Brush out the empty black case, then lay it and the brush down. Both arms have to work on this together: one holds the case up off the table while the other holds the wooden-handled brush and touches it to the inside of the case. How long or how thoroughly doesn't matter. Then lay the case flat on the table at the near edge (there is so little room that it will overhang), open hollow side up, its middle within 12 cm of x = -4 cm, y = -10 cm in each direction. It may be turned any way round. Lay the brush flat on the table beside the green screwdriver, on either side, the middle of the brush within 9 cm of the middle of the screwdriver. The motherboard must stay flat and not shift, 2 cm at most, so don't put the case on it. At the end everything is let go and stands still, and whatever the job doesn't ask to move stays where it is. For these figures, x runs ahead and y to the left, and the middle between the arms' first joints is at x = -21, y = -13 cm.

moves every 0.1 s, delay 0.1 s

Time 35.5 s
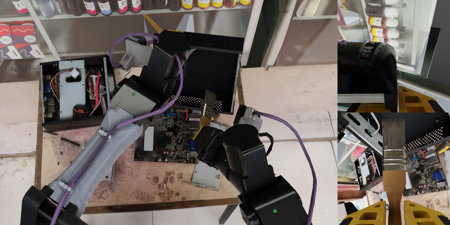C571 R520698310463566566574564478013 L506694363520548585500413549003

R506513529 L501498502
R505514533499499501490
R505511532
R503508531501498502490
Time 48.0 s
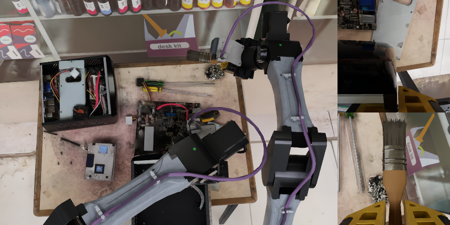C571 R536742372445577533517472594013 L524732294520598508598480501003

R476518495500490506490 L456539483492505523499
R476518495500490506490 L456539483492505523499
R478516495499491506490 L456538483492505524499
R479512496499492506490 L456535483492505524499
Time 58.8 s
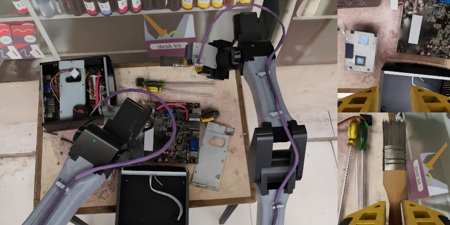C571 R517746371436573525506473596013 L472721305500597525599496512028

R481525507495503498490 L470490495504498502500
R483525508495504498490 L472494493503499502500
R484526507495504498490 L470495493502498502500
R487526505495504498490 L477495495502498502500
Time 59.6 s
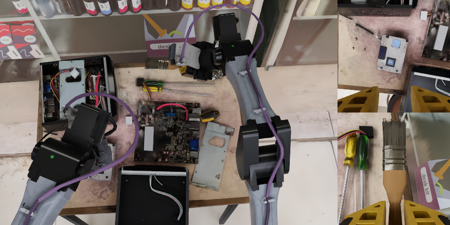C571 R508751373436574521506477597013 L457717303495595531599500516028

R496527503495503498490 L495500497
R498527501494503498490 L498501498
R498529501494503498490 L499502499
R498530500493502498490 L499502499
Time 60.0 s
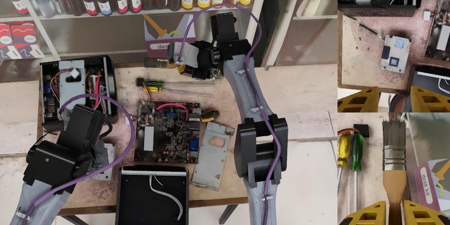C571 R508753374436574521507478597013 L456716302495595532599500516028

R498530498493502498490 L499502499
R498528498493502498490 L499502499
R499526496493502498490 L499502499
R499524497494502498490 L499502499
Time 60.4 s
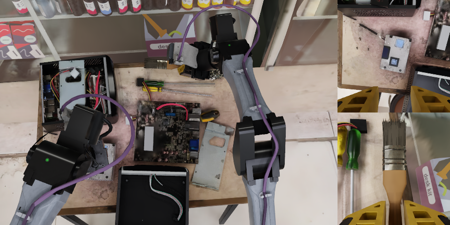C571 R508755374436574520507479598013 L456716302495595532599500516028

R498522496494502498490 L499502499
R499522496494502498490
R499522496494502498490
R498521497495502498490
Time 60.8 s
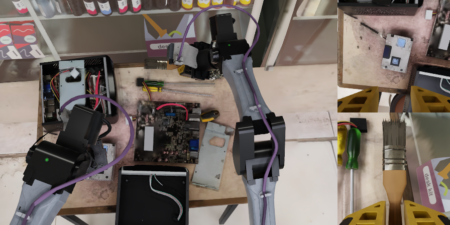C571 R508756374436574520507480598013 L456717302494595531599501517028

R499521497495502498490 L502499500
R498521497495502498490 L502500500
R498521497495502498490 L502500500
R498521497495502498490 L502500501
R499521497495502498490 L502500501
R499521497495502498490 L502500501
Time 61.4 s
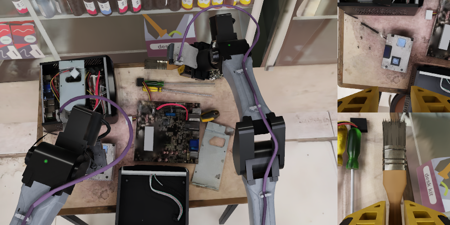C571 R508756374436574520507480598013 L456717302494595531599500517028

R499520497495502498490 L502500501
R499518498496502498490 L503500501
R499517498496502498490 L503500501
R499516498496502498490 L503500501
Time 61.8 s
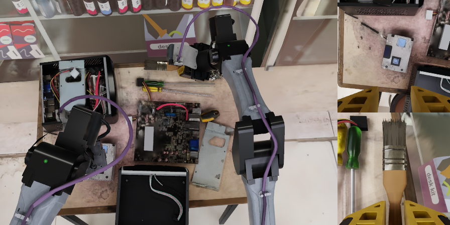C571 R508757374436575519507481598013 L455717302494595531599500517028

R499516498496502498490 L503500501
R499516498496501498490 L503500501
R499516498497501498490 L502500501
R499516498497501498490 L502500501
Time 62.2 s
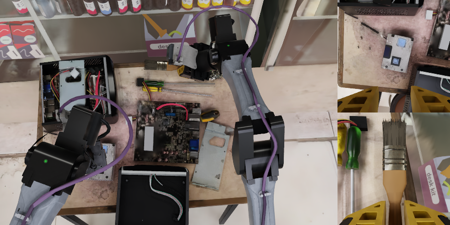C571 R508757374436575519507481598013 L455717302494595531599500517028

R500515497497501498490
R500516497497501498490
R499515497497501498490
R499515497496501498490
R499516497497501498490
R499515497497501498490
R499515497497501498490
R499516497496501498490
R500516497497501498490
R500515497497501498490
R500515497497501498490
R499515497497501498490
R500517496497501498490
R500519495496501498490
R499519495497501498490
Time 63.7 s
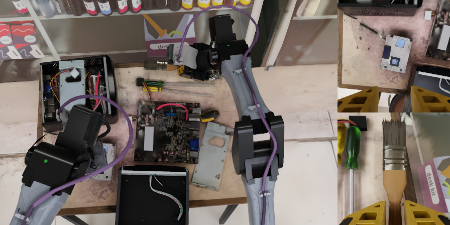C571 R507757374436575519507481598013 L456716302495595532599500516028

R499520494497501498490
R499520495497501498490
R499515497498501498490
R499511499
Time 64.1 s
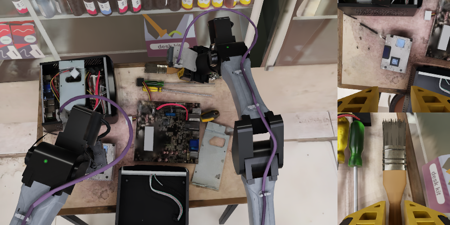C571 R508759373437575517507483598013 L456716302495595532599500516028

R499511499
R499511499
R499511499
R499511499
R500511499
R500509499
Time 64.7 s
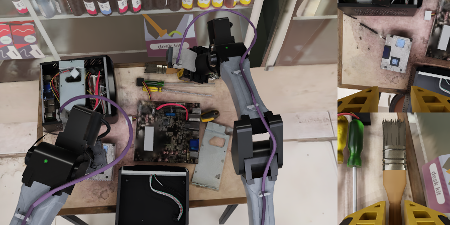C571 R507761373437576517507483598013 L456716302495595532599500516028

R501506500
R501505500
R501505500
R501505499
R501505499
R501505499
R501505499
R501504500
R501504500
R501504500
R501504500
R501504499
R501504500
R501504500
R501504499
R501504499
R501504500
R501504499
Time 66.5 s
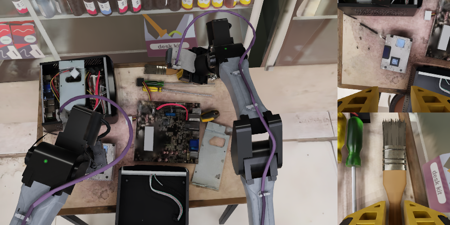C571 R507761373438576518508483598013 L456716302495595532599500516028

R501504499
R501504499
R501504499499501500514
R501504499499501500510
R501504499499500500508
R501502499
R501502499
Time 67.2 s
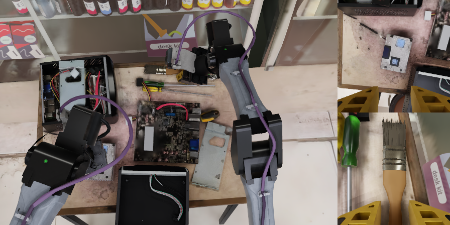C571 R507762373438576518508483598023 L456716302495595532599500516028

R501502499
R501502499
R501502499
R501502499
R501502499
R501502499
R501500500
R501497501
R501491502
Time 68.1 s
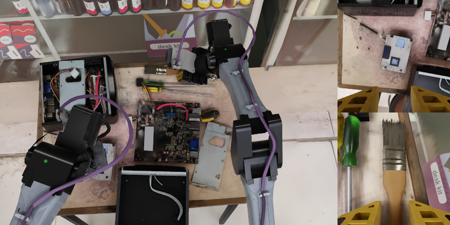C571 R507762373438576518508484598023 L456716302495595532599500516028

R501485503
R502476503
R503469503502500500500
R508463498504500500500
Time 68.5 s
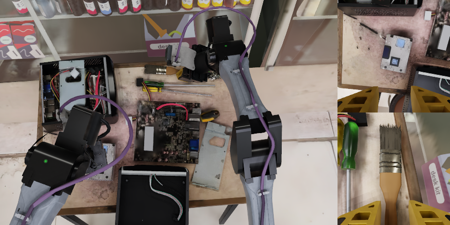C571 R507757374438576518508483598023 L456716302495595532599500516028

R513460492506500499500
R522448484509500499500
R530431482513500499500
R526430493516500500500
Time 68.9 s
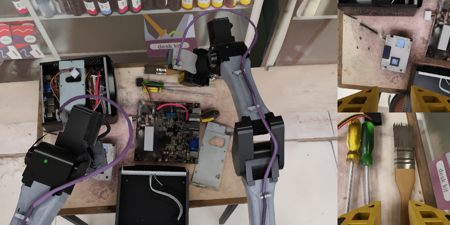C571 R510756366439578513507489599023 L456716302495595532599500516028

R532427494518500500500
R536435485517499500500
R538443475513499500500
R538441476514499500500
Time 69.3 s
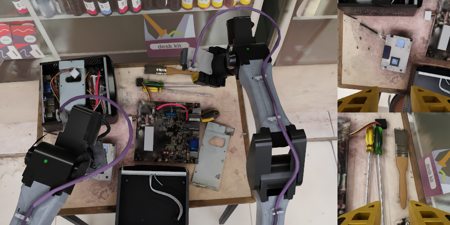C571 R520742362440577521508480598023 L456716302495595532599500516028

R528445483514498501500
R518453485512497501500
R507465489509497502500
R502474490506497503500
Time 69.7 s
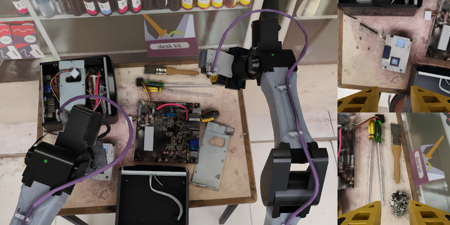C571 R528733360441576529508470595023 L456716302495595532599500516028

R501477491505498503500
R501475493505498503500
R501474493505499503500
R501473494505499503500
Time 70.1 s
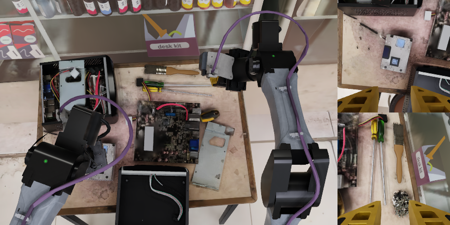C571 R528733359441576528508471595023 L456716302495595532599500516028

R501473495505499503500
R501473494505499503500
R501473495506499503500
R501473496506499503500
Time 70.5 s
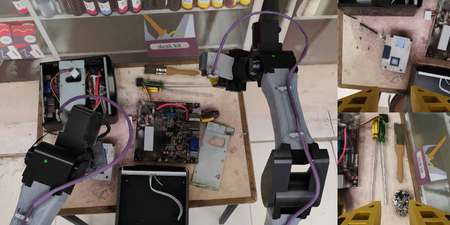C571 R528734359441576527508472596023 L456716302495595532599500516028

R501473496506499503500
R501473496506499503500
R501473496506499503500
R501473496506499503500
R501475496506499502500
R501480496504499502500
R500490497
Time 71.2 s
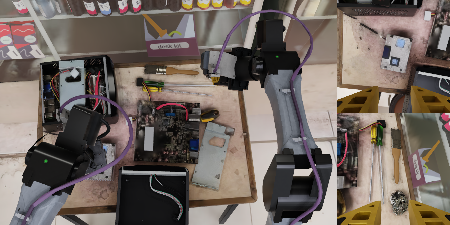C571 R528727358439573531508467594023 L456716302495595532599500516028

R500499498
R500502499
hold
hold
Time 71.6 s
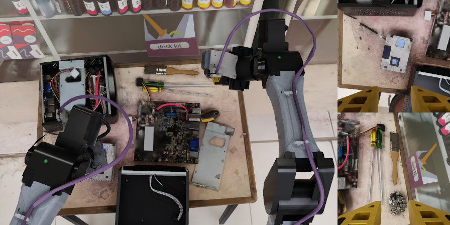C571 R528726358439573530507467594023 L456716302495595532599500516028

hold
hold
hold
hold
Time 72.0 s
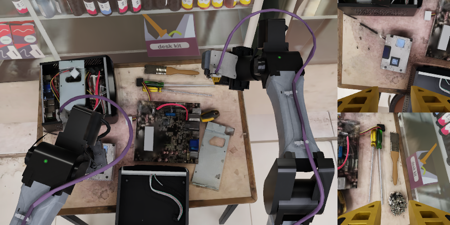C571 R528726358438573530507467594023 L456716302495595532599500516028

hold
hold
hold
hold
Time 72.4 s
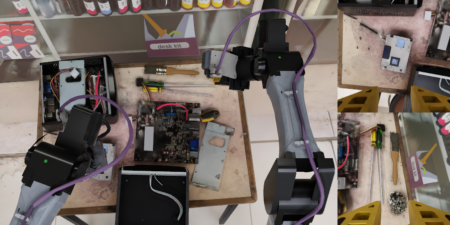C571 R528726358438573530507467594023 L456716302495595532599500516028

hold
hold
hold
hold
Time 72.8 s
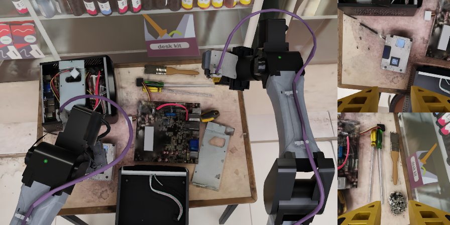C571 R528726358438573530507467594023 L456716302495595532599500516028

done
